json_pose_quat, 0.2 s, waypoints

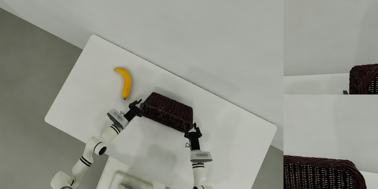R 466 -134 129, 84 38 -39, 36 -92 -13, 32. L 473 151 134, 86 -35 -38, -33 -94 11, 32. Camera 392 124 1292, 11 4 -99, 38 -92 0
{"right": {"position": [0.466, -0.134, 0.129], "rotation": [0.156, -0.825, -0.118, -0.531], "gripper": 0.032}, "left": {"position": [0.473, 0.151, 0.134], "rotation": [0.137, 0.825, -0.111, 0.537], "gripper": 0.032}}

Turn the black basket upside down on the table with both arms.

{"right": {"position": [0.466, -0.135, 0.131], "rotation": [0.139, -0.867, -0.113, -0.466], "gripper": 0.033}, "left": {"position": [0.470, 0.148, 0.133], "rotation": [0.126, 0.868, -0.113, 0.467], "gripper": 0.033}}
